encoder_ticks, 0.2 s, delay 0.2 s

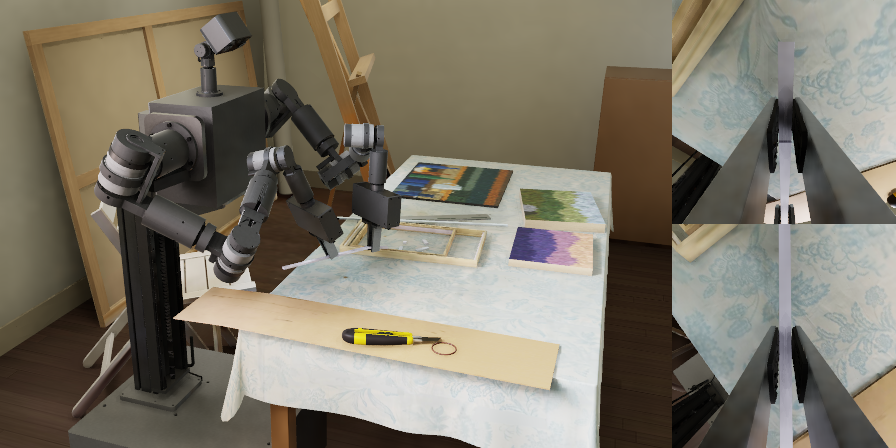R joints 151 -104 16 96 44 -96 -139, 320 19 85, 25 35 -90, 81 -59 0, 9. L joints -137 -102 146 -83 -38 115 -122, 401 131 71, -3 -4 -100, 81 -59 0, 9. Camera 951 -1677 823, -32 88 -34, 94 34 0
3764,859,2236,3135,2545,960,464,9,494,882,3708,1107,1620,3351,654,9

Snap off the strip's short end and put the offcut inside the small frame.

3765,858,2235,3135,2545,961,466,0,487,934,3648,1131,1519,3293,710,0
